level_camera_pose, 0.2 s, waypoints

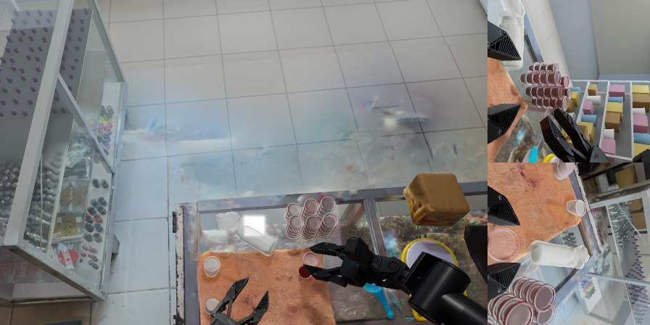R 198 1116 307, -70 64 32, 42 0 91, 46. L 45 1100 225, 55 25 80, 83 -1 -56, 55. Camera 1258, 1 88 48, 100 -1 0
R550779327430564532542500591046 L511775306555525580583499444055

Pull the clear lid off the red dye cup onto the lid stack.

R549779327430564533543500590041 L490762307556527578581501442056
